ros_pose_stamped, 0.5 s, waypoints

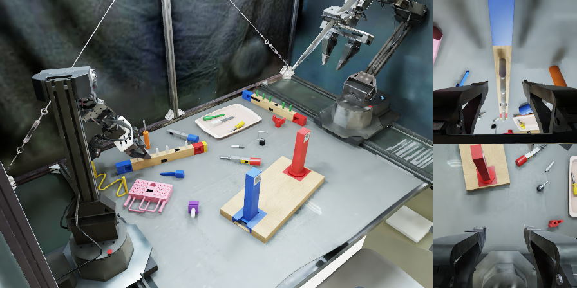R -1 -287 302, 0 44 -90, 100 1 0, 40. L 266 208 52, -11 -49 -86, 97 -26 2, 44. Camera -573 586 755, 63 -49 -60, -62 -79 0
right_pose: {position: {x: -0.0010, y: -0.2872, z: 0.3023}, orientation: {x: -0.687, y: -0.691, z: -0.159, w: 0.160}}
right_gripper: {position: 0.0403}
left_pose: {position: {x: 0.2662, y: 0.2075, z: 0.0525}, orientation: {x: 0.767, y: 0.587, z: -0.201, w: 0.166}}
left_gripper: {position: 0.0437}

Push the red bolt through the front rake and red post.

right_pose: {position: {x: -0.0010, y: -0.2874, z: 0.3022}, orientation: {x: -0.686, y: -0.691, z: -0.159, w: 0.160}}
right_gripper: {position: 0.0399}
left_pose: {position: {x: 0.2625, y: 0.1917, z: 0.0232}, orientation: {x: 0.766, y: 0.588, z: -0.201, w: 0.164}}
left_gripper: {position: 0.0440}
